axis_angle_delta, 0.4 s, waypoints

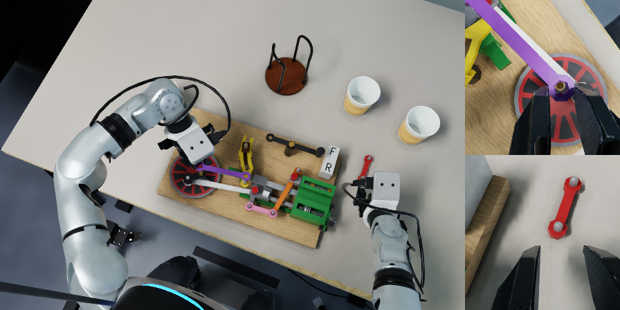R 399 -211 49, 69 28 -67, 38 -92 1, 28. L 277 128 117, -27 -44 -86, -85 52 1, 17. Camera 61 -52 944, 30 14 -94, 43 -90 0

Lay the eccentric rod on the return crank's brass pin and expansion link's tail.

right rotation: -0.57 -0.44 0.69 0.1; gripper: 2.8
left position: -0.2 0.0 -0.2; rotation: 0.30 0.54 -0.78 0.8; gripper: 0.0
